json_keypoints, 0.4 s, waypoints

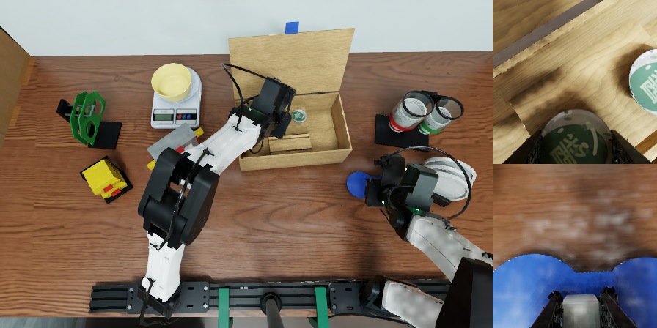R 295 -297 28, 61 0 -79, -1 -100 0, 20. L 474 -31 69, 50 -29 -81, -51 -86 0, 35. Camera 64 34 799, 35 3 -94, 1 -100 -3
{"right": {"points": [222.1, -297.1, 123.1, 295.1, -277.5, 27.8, 294.8, -317.4, 27.7]}, "left": {"points": [413.8, 4.0, 166.7, 459.8, -55.0, 68.9, 488.1, -7.2, 69.1]}}

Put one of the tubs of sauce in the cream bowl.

{"right": {"points": [227.3, -298.0, 137.0, 300.4, -280.0, 41.8, 300.2, -316.7, 41.8]}, "left": {"points": [412.8, 5.4, 204.5, 460.3, -53.1, 107.5, 487.3, -7.5, 107.6]}}
